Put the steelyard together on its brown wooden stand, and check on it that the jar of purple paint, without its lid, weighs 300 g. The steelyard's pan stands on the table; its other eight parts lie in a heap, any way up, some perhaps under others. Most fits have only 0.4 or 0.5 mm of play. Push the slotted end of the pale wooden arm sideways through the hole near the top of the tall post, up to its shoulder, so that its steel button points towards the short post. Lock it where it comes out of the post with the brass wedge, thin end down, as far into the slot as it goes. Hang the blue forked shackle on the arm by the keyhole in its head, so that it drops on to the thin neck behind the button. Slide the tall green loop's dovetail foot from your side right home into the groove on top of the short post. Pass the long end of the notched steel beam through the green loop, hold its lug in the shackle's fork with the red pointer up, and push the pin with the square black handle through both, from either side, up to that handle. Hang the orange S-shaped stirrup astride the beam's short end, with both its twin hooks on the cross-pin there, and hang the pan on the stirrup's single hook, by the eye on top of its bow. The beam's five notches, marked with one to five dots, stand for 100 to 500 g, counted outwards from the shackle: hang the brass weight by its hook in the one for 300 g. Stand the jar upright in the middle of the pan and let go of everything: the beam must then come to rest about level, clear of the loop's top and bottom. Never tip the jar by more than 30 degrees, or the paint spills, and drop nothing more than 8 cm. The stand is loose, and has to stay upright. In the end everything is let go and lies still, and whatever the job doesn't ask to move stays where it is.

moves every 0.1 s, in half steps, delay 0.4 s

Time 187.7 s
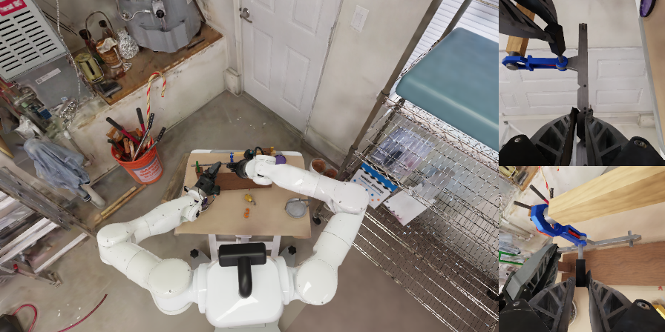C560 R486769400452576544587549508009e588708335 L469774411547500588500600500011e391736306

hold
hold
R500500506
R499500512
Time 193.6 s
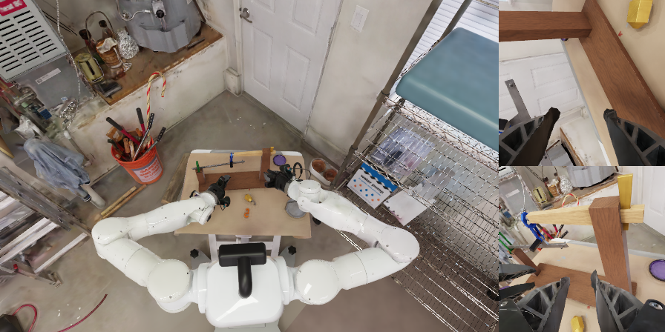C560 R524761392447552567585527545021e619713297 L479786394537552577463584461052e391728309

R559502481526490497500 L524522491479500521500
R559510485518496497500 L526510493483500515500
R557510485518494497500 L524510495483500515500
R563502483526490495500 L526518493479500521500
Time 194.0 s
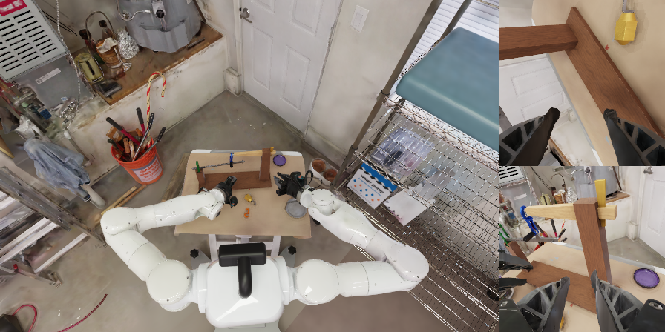C560 R534761389444542571582517555021e622715283 L485789393530565570453574451052e397725318

R561512487518494495500 L526510495485502515500
R528508495506498498500e498488490 L524514495483500517500e552492535
R508502498e500490502 L529524489477500523500
L543520490475502525500
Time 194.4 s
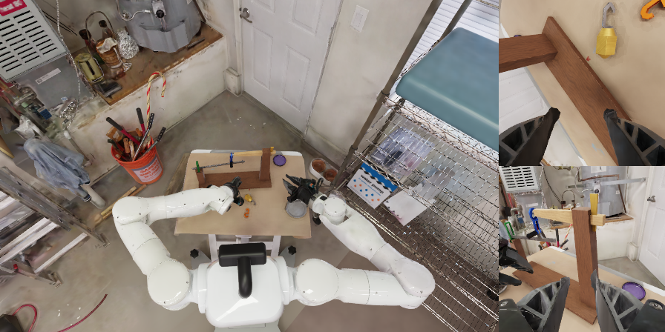C560 R545761385439531573578505563021e623715273 L490793390521578559444559441052e406722327

L536520492473500527500
L522512499485500515500
L518510501489500513500
L516516495483500517500
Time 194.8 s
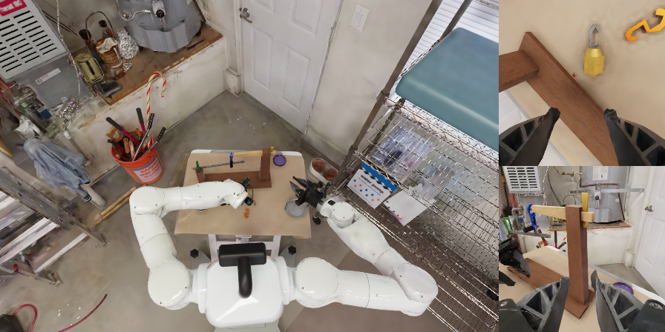C560 R551763384439528574577500564021e622714269 L496797388509588546436540434052e419720335

L524512493483500515500
L510506500492498508500
L510506500494500508500
L508510496492500510500
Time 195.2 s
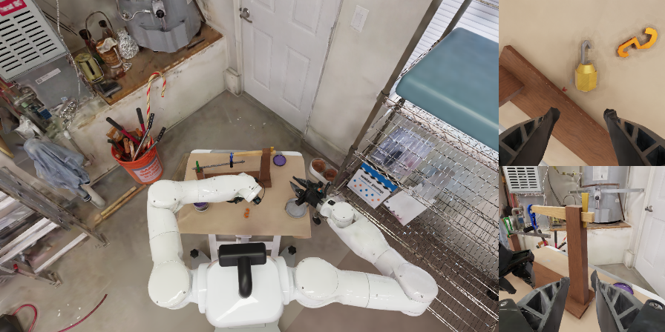C560 R551763384439528574577500564021e622713269 L501801386496594533432522430052e432718340

L512510495492500508500
L510510494490500508500
L510510494490500510500e542486502
L510510494492500510500e546482502
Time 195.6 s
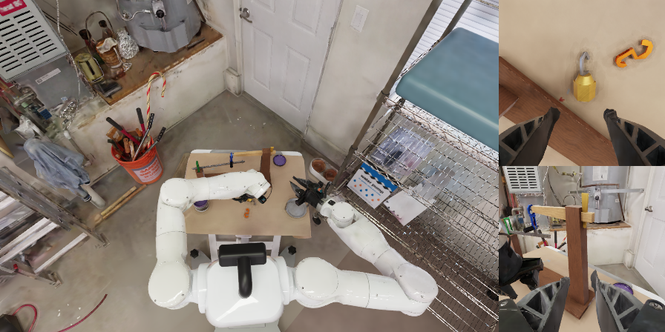C560 R551762384439528574577500564021e622713269 L504802385489596527431512429052e442718342

L504502504498500506500
hold
hold
hold
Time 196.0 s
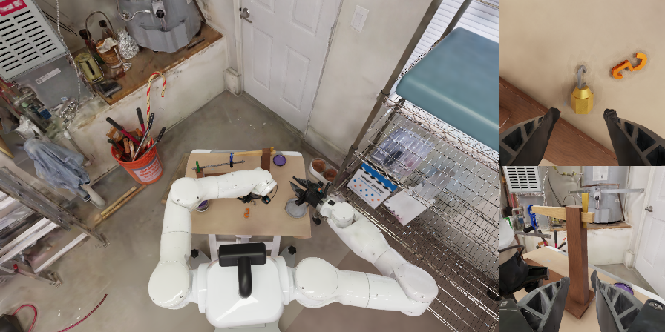C560 R551762384439528574577500564021e622713269 L507804384484597519430503428052e449717342

hold
L496524502
L494544504
L494544502
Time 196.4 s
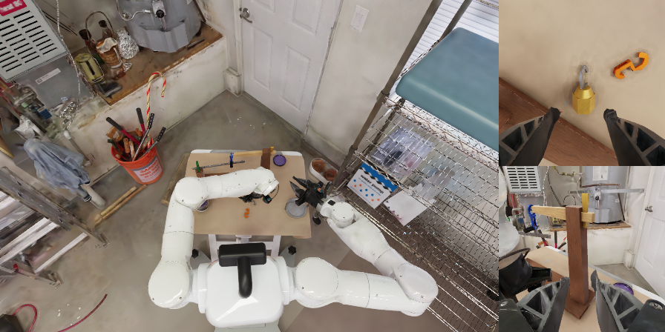C560 R551762384439528574577500564021e622713269 L507805384482597519430501428052e452717342

L496534502498502502500
L496530504
L496530502
L496522502e508502500
L498518502e508498500
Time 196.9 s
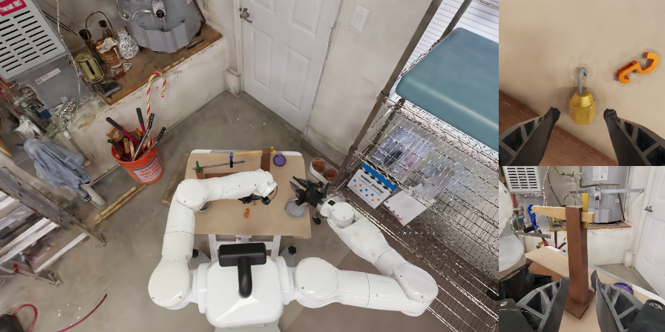C560 R551762384439528574577500564021e622713269 L506811385482597519430501428052e452720342

L496514506
L498514504
L498516500
L498518500
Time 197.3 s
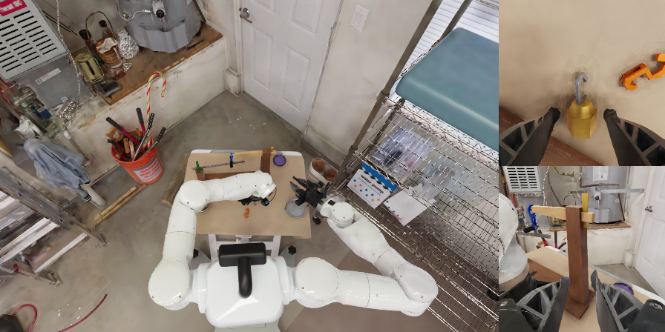C560 R551762384439528574577500564021e622713269 L506816385482597518430500429052e454722342

L498512500
L500506500
hold
hold
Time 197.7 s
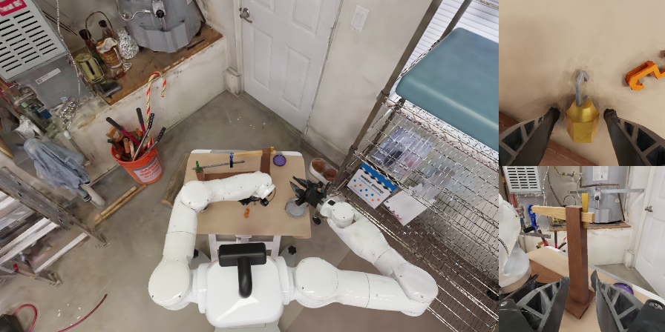C560 R551762384439528574577500564021e622713269 L505818386482597518430500429052e454722342

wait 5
L500500500500500500460
L500500500500500500460
L500500500500500500461
L500500500500500500469
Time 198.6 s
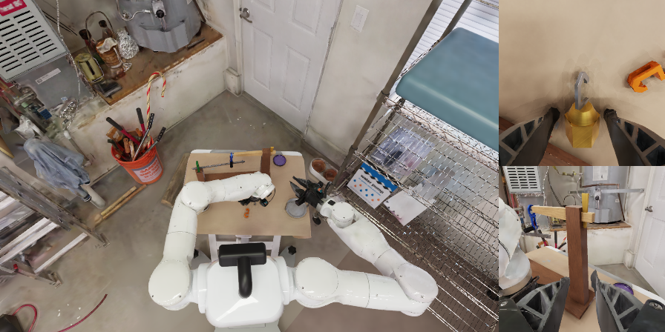C560 R551762384439528574577500564021e622713269 L505819386482597518430500429052e455723342

L500500500500500500469
L500500500500500500469
hold
hold
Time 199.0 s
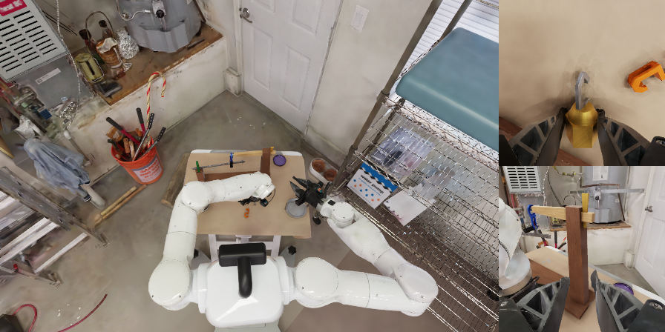C560 R551762384439528574577500564021e622713269 L505819386482597518430500429032e455723342

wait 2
L500478500
L500454500
L496440506506490492490
L490444510511482485490
L486462507513478481490
L486476505515476477490
L484484503513474477490
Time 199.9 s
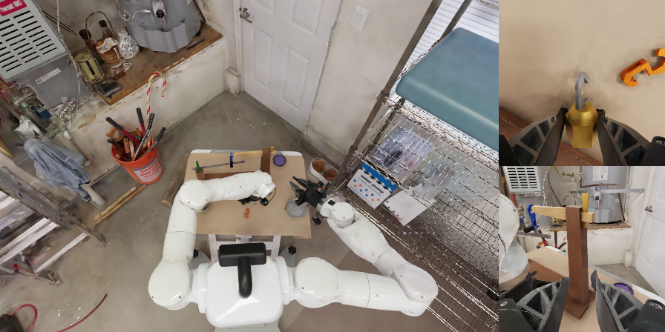C560 R551762384439528574577500564021e622713269 L505814386482597519431501428032e452721342

L484488501513474477490
L486488501513474477490
L486488499513474475490
L486488503513474475490
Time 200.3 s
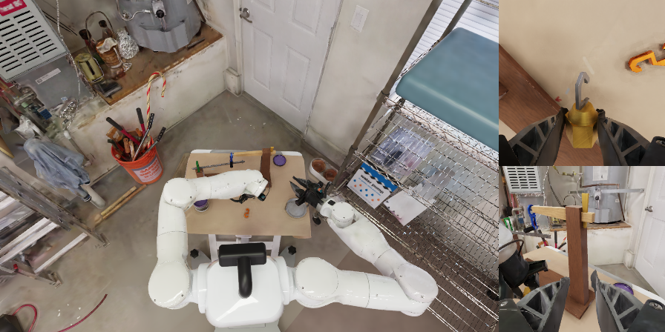C560 R551762384439528574577500564021e622713269 L502808388492596526445518419032e441718342

L484488501513474477490
L484486503513474477490
L486486501513476475490
L486488503513474475490
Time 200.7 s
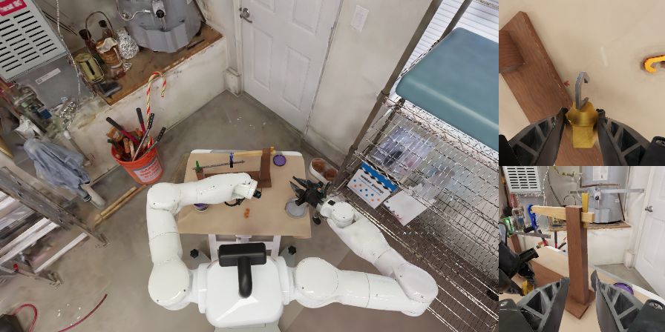C560 R551762384439528574577500564021e622713269 L498805390502593536466535413032e428723338

L482486503515472477490e474448495
L473482511519470479490e471468489
L467484510517470479490
L476488503515474479490
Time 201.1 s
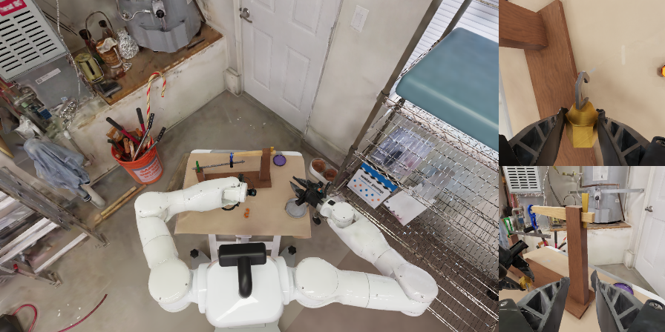C560 R551762384439528574577500564021e622713269 L495804390511588546489547412032e418730333

L484488501513474477490
L486488501513474477490
L484486503513474477490e477532473
L484488503513474475490e481520477
